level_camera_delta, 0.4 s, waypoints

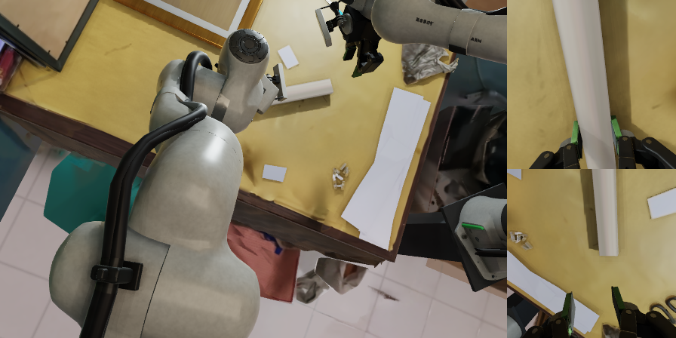R 384 865 376, 9 94 -32, -24 33 91, 49. L 105 994 303, 0 100 0, 23 0 -97, 39. Camera 1014, 17 98 14, 99 -17 0

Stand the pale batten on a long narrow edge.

R484499494491501498501 L503457485529500507462
